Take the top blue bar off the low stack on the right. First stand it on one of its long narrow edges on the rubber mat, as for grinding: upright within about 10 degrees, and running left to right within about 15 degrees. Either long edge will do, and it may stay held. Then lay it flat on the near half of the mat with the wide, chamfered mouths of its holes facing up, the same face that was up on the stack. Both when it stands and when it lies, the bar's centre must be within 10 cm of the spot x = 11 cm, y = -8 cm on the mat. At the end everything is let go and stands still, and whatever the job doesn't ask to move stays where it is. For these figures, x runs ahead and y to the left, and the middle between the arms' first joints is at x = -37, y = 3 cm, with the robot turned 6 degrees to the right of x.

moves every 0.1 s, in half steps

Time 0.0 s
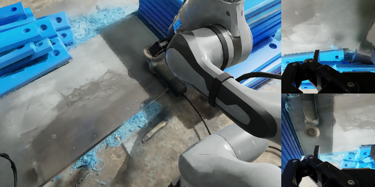C556 R518643389476588541415501448088e583600253 L382645305476589540413499451087e469602183

R511508502499504506500
R524516503498510511500
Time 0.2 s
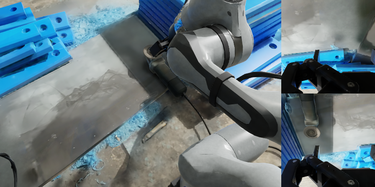C556 R519644389475588540414498450088e583601253 L382645305476589540413499451087e469602183

R542528504497516517500
R549532503497520521500
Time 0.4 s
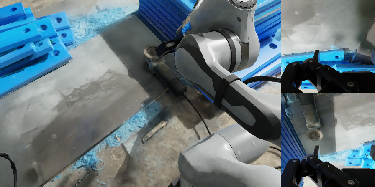C556 R524647390472587541411492456088e583603250 L382645305476589540413499451087e469602183

R553536505496520523500
R551536504496520523500
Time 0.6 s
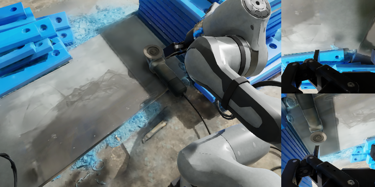C556 R528650390469585542409485462088e582605248 L382645305476589540413499451087e469602183

R552536503496520523495
R553536501497522524495
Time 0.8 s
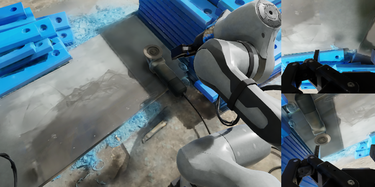C556 R535654391464583543408474471084e580608245 L382645305476589540413499451087e469602183

R554536499497522524495
R553536497497520524500
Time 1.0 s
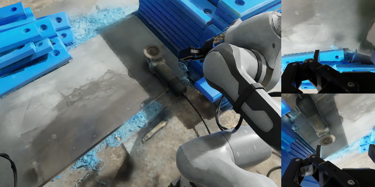C556 R541658390460580545408466480082e578611242 L382645305476589540413499451087e469602183

R553536497496520523500
R551536495495520525500
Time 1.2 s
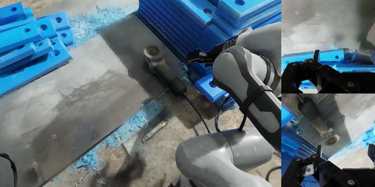C556 R546662390457577547410457488081e575613240 L382645305476589540413499451087e469602183

R552536494496522523500
R553536492497522524500
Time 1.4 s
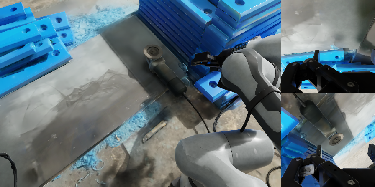C556 R551665389453574548414448496081e570611239 L382645305476589540413499451087e469602183

R554538490498522522500
R557540490499524521500e223382604
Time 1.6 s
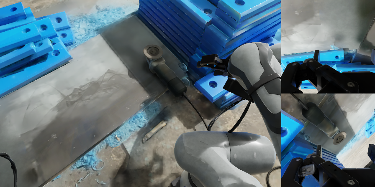C556 R556668389451572550418443502081e554604244 L382645305476589540413499451087e469602183

R559542486497528524495e281406612
R565544487499528530495e386430600
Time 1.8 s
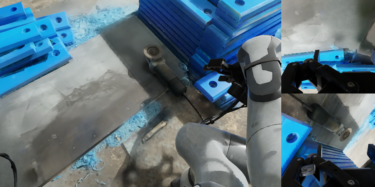C556 R563673387450568554425435512078e535595253 L382645305476589540413499451087e469602183

R556540487499522525495
R542528492496518523500
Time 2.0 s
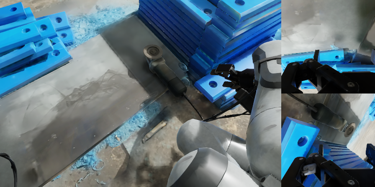C556 R568677385449564558432429518075e533590261 L382645305476589540413499451087e469602183

R549530487496520523500e531466537
R555536481496520523500
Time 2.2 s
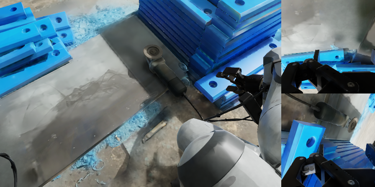C556 R573680384448560561440424525075e536586265 L382645305476589540413499451087e469602183

R553534480496520523500
R551532481497520521500
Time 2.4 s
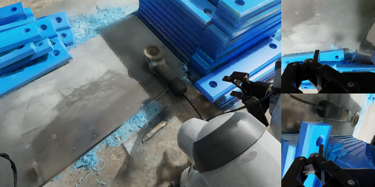C556 R579684382448557564449420531075e540583269 L382645305476589540413499451087e469602183

R529518489497510512500
R524514491498508511500
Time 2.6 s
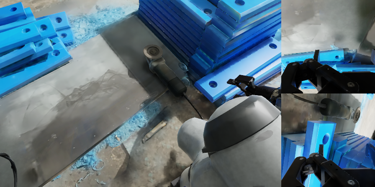C556 R582686381448555565454418533075e542581272 L382645305476589540413499451087e469602183

R526514492497510512500
R531520486499512513500
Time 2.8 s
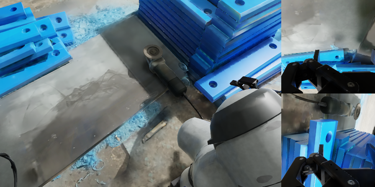C556 R585688379448554567459416536075e545580275 L382645305476589540413499451087e469602183

R521514492499508509500
R516508496499506506496
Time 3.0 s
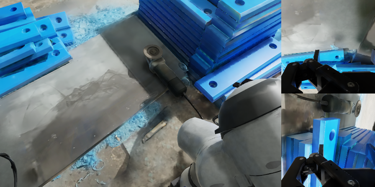C556 R587689379449552568463415537074e547578277 L382645305476589540413499451087e469602183

R513508494499506506500e510490527
R513510494499504506500e512488530
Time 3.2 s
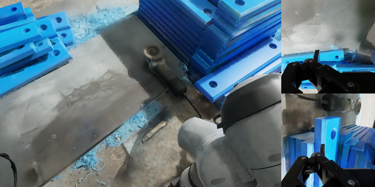C556 R588690378449552569466415539070e548578279 L382645305476589540413499451087e469602183

R512508495499504506500
R513506498499504506500
